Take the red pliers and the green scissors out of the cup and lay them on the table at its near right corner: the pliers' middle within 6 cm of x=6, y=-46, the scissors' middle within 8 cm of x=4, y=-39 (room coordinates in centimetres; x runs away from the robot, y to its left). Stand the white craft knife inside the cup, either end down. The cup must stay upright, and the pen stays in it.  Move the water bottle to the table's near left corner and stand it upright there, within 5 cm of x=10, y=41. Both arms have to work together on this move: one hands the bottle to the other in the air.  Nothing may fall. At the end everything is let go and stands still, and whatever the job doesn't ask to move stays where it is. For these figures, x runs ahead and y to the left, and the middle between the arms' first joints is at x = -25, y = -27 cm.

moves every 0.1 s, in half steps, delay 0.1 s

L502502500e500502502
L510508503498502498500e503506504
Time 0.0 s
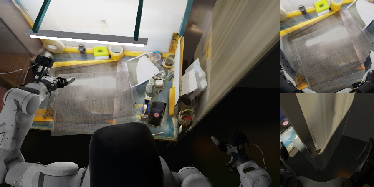C566 R602737307469525592595502532127e578720183 L409695366527556579595499469126e361708262

L524520505495504493500e507512511
L537530507493506489500e510518517
L553536509492510487500e513524522
L569542510490512487500e518526530
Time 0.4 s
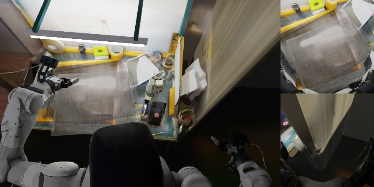C566 R602737307469525592595502532127e578720183 L414699367532557576594493465126e362710265

L586548508488514484500e524528537
L602550506488518484500e527530542
L617552500486522484500e532530548
L634550492484524486500e538526555
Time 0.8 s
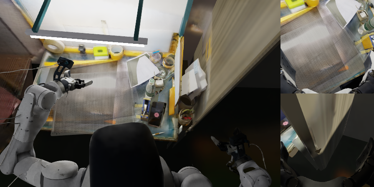C566 R602737307469525592595502532127e578720183 L432709368546559567588481457126e367716272

L647550484483526488500e543522562
L660546473485530490500e549518564
L668546460485534494500e554514567
L672544445486536498500e558506572
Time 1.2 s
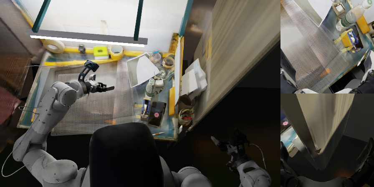C566 R602737307469525592595502532127e578720183 L461719364561561550577469444126e376720284

L670544430488538503500e560498570
L663546417489538507500e564490570
L653550406492538513500e566482569
L638556396496538518500e569476565
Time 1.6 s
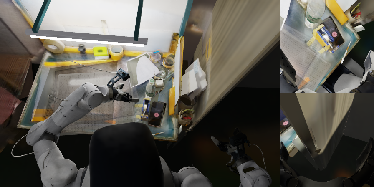C566 R602737307469525592595502532127e578720183 L494728350570566528561465429126e388719298

L618562392498538520500e569470561
L598568393499536524500e568464555
L575574398503532529500e568460551
L554578406507530529500e567456544
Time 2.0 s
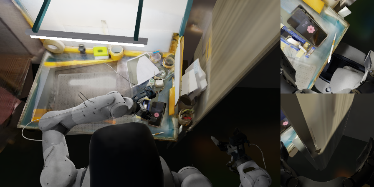C566 R602737307469525592595502532127e578720183 L517740329564576509546472416126e402714309

L535580416509528529500e562456536
L517580430509526529500e559456529
L503578442510522529500e555458525
L489572458513518528500e548460520
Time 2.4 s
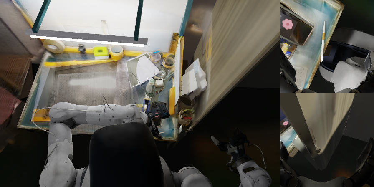C566 R602737307469525592595502532127e578720183 L523756313549587503534484407126e414705316

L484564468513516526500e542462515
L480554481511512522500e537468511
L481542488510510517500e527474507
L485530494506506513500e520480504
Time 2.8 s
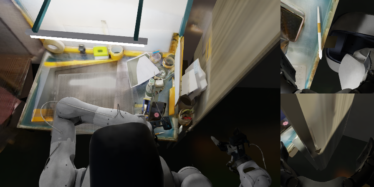C566 R602737307469525592595502532127e578720183 L520768306534594506526496403126e422699319

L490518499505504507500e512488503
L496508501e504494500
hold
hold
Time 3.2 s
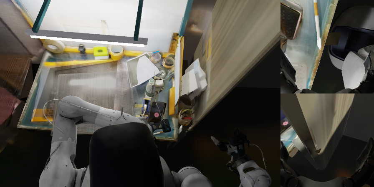C566 R602737307469525592595502532127e578720183 L518771306530595507524500403126e424697320

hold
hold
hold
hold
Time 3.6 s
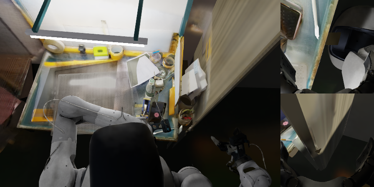C566 R602737307469525592595502532127e578720183 L518771306530595508524500403126e424697320

L525510513500500500460
L549522526498500500460
L543520523498500502460
L541522523500500502460
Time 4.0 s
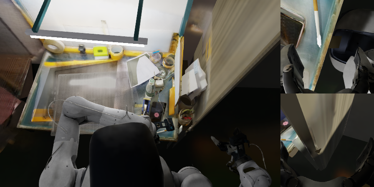C566 R602737307469525592595502532127e578720183 L524773309530595507523500403090e429698319

L549524524500500500460
L551526526498500500460
L541522525498500502468
L522514515500498502482
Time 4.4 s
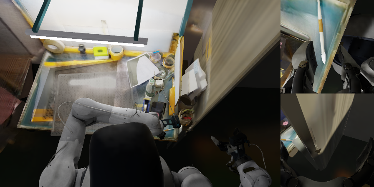C566 R602737307469525592595502532127e578720183 L533778314530595507522500403035e438700318

L517510510500498500493
L519512510
L521512511
L517510508
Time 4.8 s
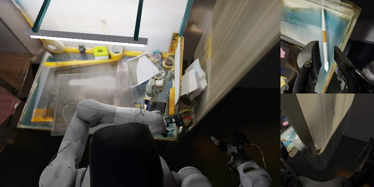C566 R602737307469525592595502532127e578720183 L538780316530595507523500403022e442701317

L513508508
L511506507
L511506505
L511506505
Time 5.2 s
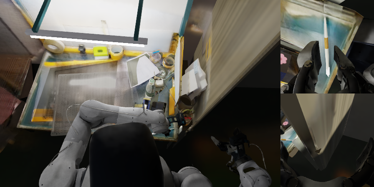C566 R602737307469525592595502532127e578720183 L540781318530595507523500403022e445702316

L509508505
L505506505
L502504502
hold
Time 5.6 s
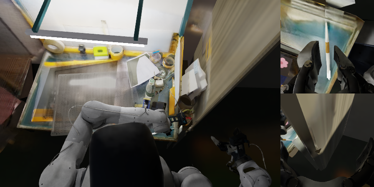C566 R602737307469525592595502532127e578720183 L542782318530595507523500403022e447703316

hold
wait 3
L500506498
L500510498500502500500
L498514498
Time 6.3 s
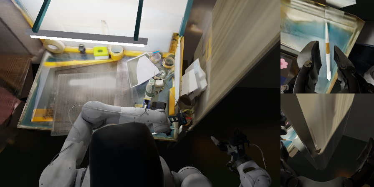C566 R602737307469525592595502532127e578720183 L542782318530595507523500403022e447703316

L498510500
L500512500
L500512500
L500514500
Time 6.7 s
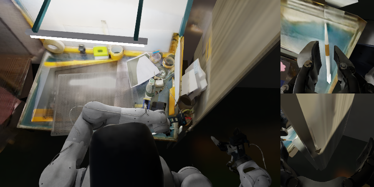C566 R602737307469525592595502532127e578720183 L542785318530595507522500403022e447704315

L500512500
L500514500
L498514500
L498514500
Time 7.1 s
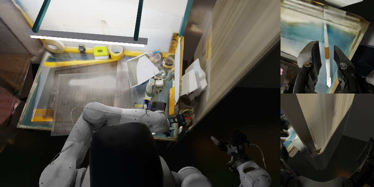C566 R602737307469525592595502532127e578720183 L542787318530595507522500403022e447705315

L498514500
L500500500
L500500500500500500500
L498500500
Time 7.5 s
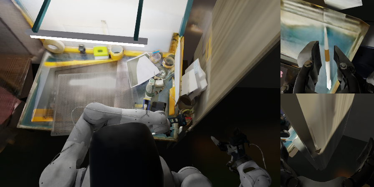C566 R602737307469525592595502532127e578720183 L543787318531595507522500402022e448706315

hold
L498498502500500500478
L498498502500500500478
L498498502500500500489
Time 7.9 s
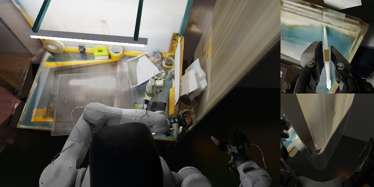C566 R602737307469525592595502532127e578720183 L543788318531595507522500402009e448706315

L498498500500500500494
L498498502500500500494
L500498502500500500494
hold
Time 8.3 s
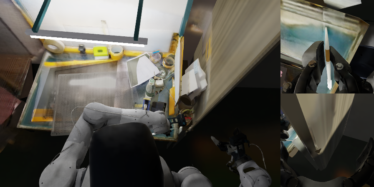C566 R602737307469525592595502532127e578720183 L543787318531595507522500402007e447705315

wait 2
L473490493500506500494
L445482487500514500494
L453486490500512500494
L450496494500514500494
L436502492500520500494
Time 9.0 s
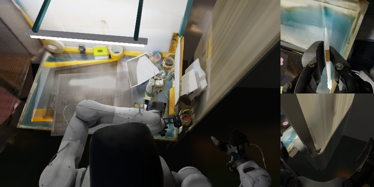C566 R602737307469525592595502532127e578720183 L535785317532595504514500401007e439703317

L422504498502520502494
L448502498500514502494
L452500496500512500494
L448500496500514500494
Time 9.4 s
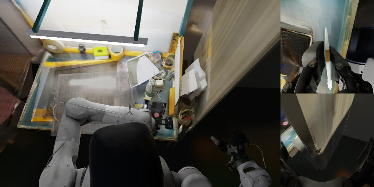C566 R602737307469525592595502532127e578720183 L523785316532595501502500400007e428700319

L444504497500514500494
L458502497500512500494
L474502497500506500494
L480504498500504500494
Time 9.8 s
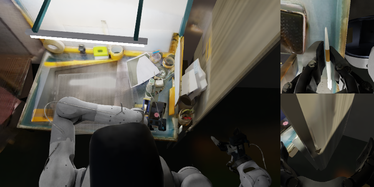C566 R602737307469525592595502532127e578720183 L514785316532595498494500400007e420698319

L480506498
L478506499500504500494
L484504498
L486504500
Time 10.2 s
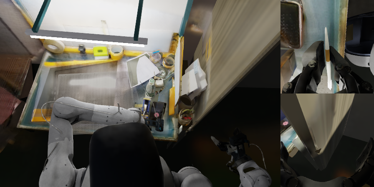C566 R602737307469525592595502532127e578720183 L510786315532595497491500400007e417698319

L488504501
L486506500
L486506498
L488506499
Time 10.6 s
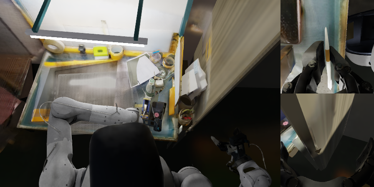C566 R602737307469525592595502532127e578720183 L508786316532595497491500400007e414698318

L494504497500500502516
L498502498500500502516
L500502498500500500513
hold
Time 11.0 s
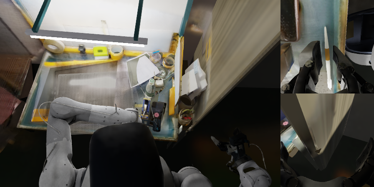C566 R602737307469525592595502532127e578720183 L507787316532595497491500400020e414697318

hold
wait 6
L508472499
L518444500
L550420504505494493519
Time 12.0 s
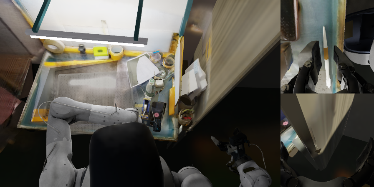C566 R602737307469525592595502532127e578720183 L507784315531595497491499400021e414697318

L574416505506490487519
L585418500506490483512
L586420503508488483500
L588430509508484481500
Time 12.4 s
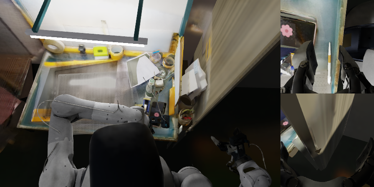C566 R602737307469525592595502532127e578720183 L521769316540592503499504400040e420693320

L593436517509480477500
L583458526509478475500
L575474527509480475500
L542492517504488484500
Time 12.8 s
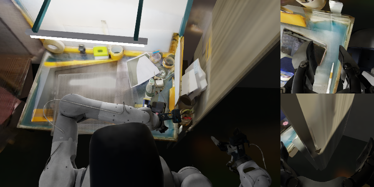C566 R602737307469525592595502532127e578720183 L538758320553583516515510402040e427693320

L540500521506486483500
L550504534509478477500
L554512535509478475500
L552516537509478475500
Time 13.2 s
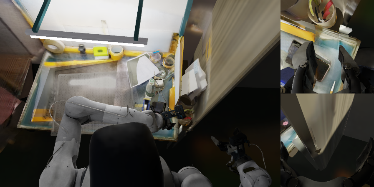C566 R602737307469525592595502532127e578720183 L548757327562573528529512405040e432699319

L548522536507478479500
L545524530504482482500
L537518525504486486500
L522512515503492492500
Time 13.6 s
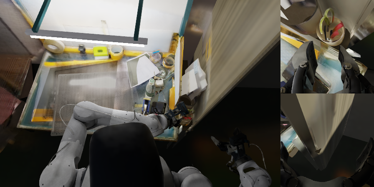C566 R602737307469525592595502532127e578720183 L557760334567561541544512411040e437707316

L517514510
L517516510500498498500
L517514508
L515512506
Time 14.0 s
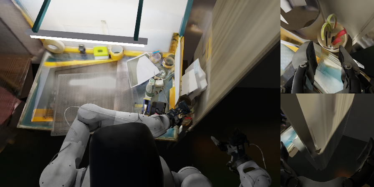C566 R602737307469525592595502532127e578720183 L561763336568559544547511412040e441711315

L513510506
L511510505500500498500
L512508503
L510510503
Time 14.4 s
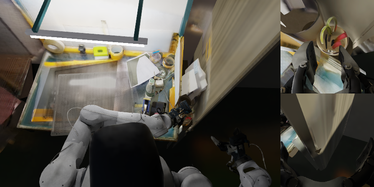C566 R602737307469525592595502532127e578720183 L563764338568558544547511413040e443712314

L510506503
L506504503
L504502500
hold
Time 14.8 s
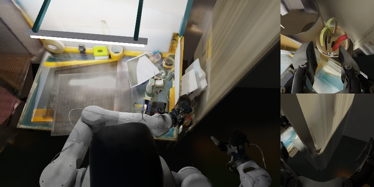C566 R602737307469525592595502532127e578720183 L565766338568558544547511413040e444713313

hold
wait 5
L515514510502498500500
L526526517504498500500
L522526515
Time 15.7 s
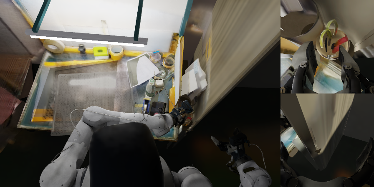C566 R602737307469525592595502532127e578720183 L567767339568557545547512413040e446713312

L516522516
L516518516
L516516514
L509510507
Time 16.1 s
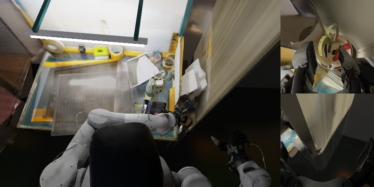C566 R602737307469525592595502532127e578720183 L571771342568557546548513413040e451715310

L507508507
L507508507
L509508507
L509508507
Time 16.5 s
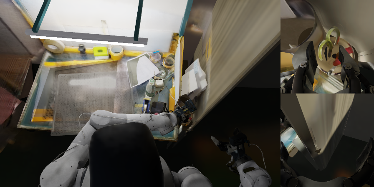C566 R602737307469525592595502532127e578720183 L573773343568557546548513413040e454716309

L509508507
L507510507
L503506504
L502504500500500502460
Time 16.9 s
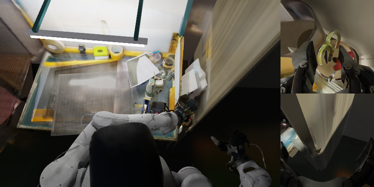C566 R602737307469525592595502532127e578720183 L574774345568557546548513413040e456716307

L500500500500500502460e500508496
L500500500500500500473e499510496
L500500500498498498473
L498500502500500500473
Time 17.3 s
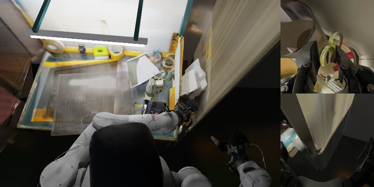C566 R602737307469525592595502532127e578720183 L575774344568557546547513413028e456717307

hold
hold
hold
hold
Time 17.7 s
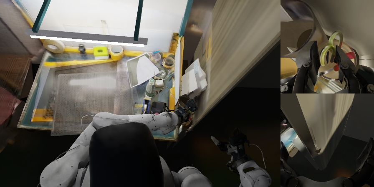C566 R602737307469525592595502532127e578720183 L575775345568558546548513413028e456717307

hold
hold
L500484500505500493490
L502468500508500487490
L500458500510500485490
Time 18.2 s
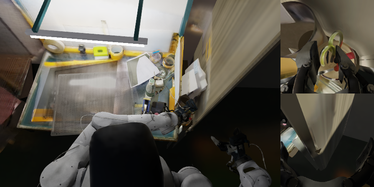C566 R602737307469525592595502532127e578720183 L575773345570555547548514413028e455717307

L502454500512500483490
L500452498510500485490
L498452498508500487490
L498434498507500489490
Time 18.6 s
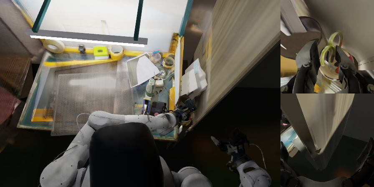C566 R602737307469525592595502532127e578720183 L575764344575544550549515414028e451718309

L496418498507498491490
L498418498505500493490
L499426496505502493490
L498458500
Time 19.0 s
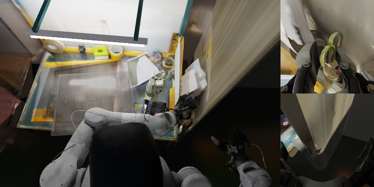C566 R602737307469525592595502532127e578720183 L574750344577537552550515415028e447714312

L500484500
hold
hold
L491500493503506506490
L482500486507514511490
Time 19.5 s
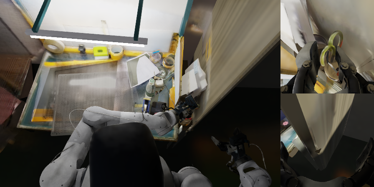C566 R602737307469525592595502532127e578720183 L574746343578536551549516414028e446712313

L472498478512522516490
L467498476516528520490
L465496472518530520490
L465496474518528520490
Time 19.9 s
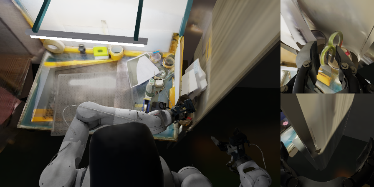C566 R602737307469525592595502532127e578720183 L568746339581542542533527410028e439706317

L463498471516528520490
L465498474516530520490
L465500476518530520490
L466500478518528520490
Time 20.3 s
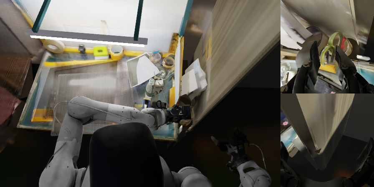C566 R602737307469525592595502532127e578720183 L561746333582549530508541409028e433697319

L468504478516528520490
L470504480516528520490
L470508482518528520490
L474508483518528520490
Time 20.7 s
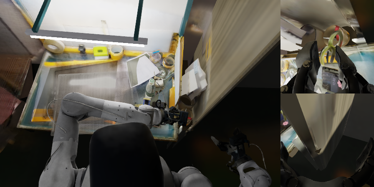C566 R602737307469525592595502532127e578720183 L555747328579558519484550415028e429688320

L476512485516528520490
L477512487516528520490
L477516491516528520490
L481516494516528520490
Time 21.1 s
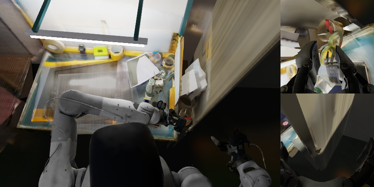C566 R602737307469525592595502532127e578720183 L550750324573568510460555427028e429681320

L483518494515528522490
L485518492516530520490
L483518492516530520490
L481520494516528520490
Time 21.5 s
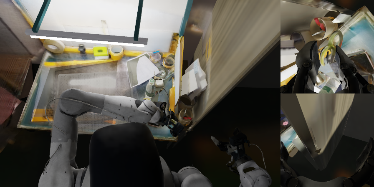C566 R602737307469525592595502532127e578720183 L546753322564577504438554444028e433675320

L483518494518528520490
L483518494516528520490
L483518492516528520490
L483520494515528522490
